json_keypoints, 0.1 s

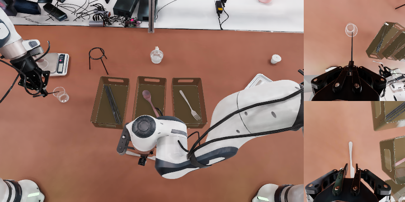R 188 16 59, 0 0 -100, 97 -23 0, 31. L 400 449 205, -43 -27 -86, 31 -94 14, 6. Camera -5 5 961, 45 -1 -89, 1 -100 2
{"right": {"points": [187.7, 16.3, 179.5, 163.0, 21.8, 59.4, 213.1, 9.8, 59.6]}, "left": {"points": [451.8, 481.9, 308.5, 403.7, 437.2, 207.2, 395.7, 461.6, 203.5]}}

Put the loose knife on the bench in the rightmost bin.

{"right": {"points": [180.5, 6.9, 186.3, 155.9, 11.6, 66.3, 205.8, 1.7, 66.4]}, "left": {"points": [451.7, 482.0, 308.6, 402.7, 439.8, 207.0, 396.4, 459.1, 204.1]}}
